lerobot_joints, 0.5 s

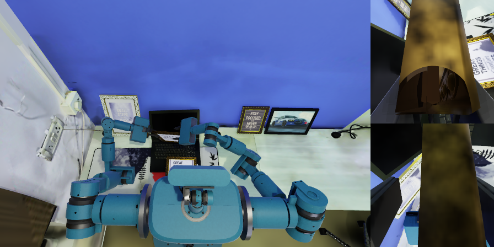R joints 147 -104 32 91 40 -83 -10, 452 92 309, 26 62 -74, -96 9 -26, 54. L joints -113 -90 91 -109 -64 107 68, 472 207 267, 5 -86 -51, -96 10 -26, 15. Camera -108 33 1328, 53 1 -85, 2 -100 1
{"right_j1.pos": 147.1, "right_j2.pos": -104.4, "right_j3.pos": 32.0, "right_j4.pos": 90.6, "right_j5.pos": 40.4, "right_j6.pos": -82.9, "right_j7.pos": -9.6, "right_grip.pos": 75, "left_j1.pos": -112.8, "left_j2.pos": -90.2, "left_j3.pos": 91.2, "left_j4.pos": -108.9, "left_j5.pos": -63.8, "left_j6.pos": 106.6, "left_j7.pos": 68.5, "left_grip.pos": 21}

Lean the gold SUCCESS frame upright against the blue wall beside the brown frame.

{"right_j1.pos": 147.4, "right_j2.pos": -103.8, "right_j3.pos": 30.5, "right_j4.pos": 90.4, "right_j5.pos": 41.0, "right_j6.pos": -81.6, "right_j7.pos": -8.9, "right_grip.pos": 66, "left_j1.pos": -113.0, "left_j2.pos": -90.6, "left_j3.pos": 90.7, "left_j4.pos": -108.5, "left_j5.pos": -63.5, "left_j6.pos": 107.1, "left_j7.pos": 68.4, "left_grip.pos": 0}
